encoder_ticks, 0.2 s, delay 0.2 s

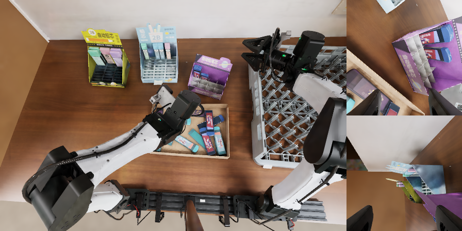R joints -9 114 75 14 -60 63, 514 -184 207, 58 79 -20, -5 -21 -98, 61. L joints -43 88 50 -7 -24 -84, 346 30 133, 75 -13 -65, 49 -56 67, 43. Camera 40 10 750, 37 9 -93, 5 -100 -7
1944,3344,2901,2209,1361,2766,61,1559,3053,2618,1970,1779,1090,43

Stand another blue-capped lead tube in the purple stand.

1943,3340,2907,2208,1366,2763,61,1556,3154,2780,1767,1903,1216,43
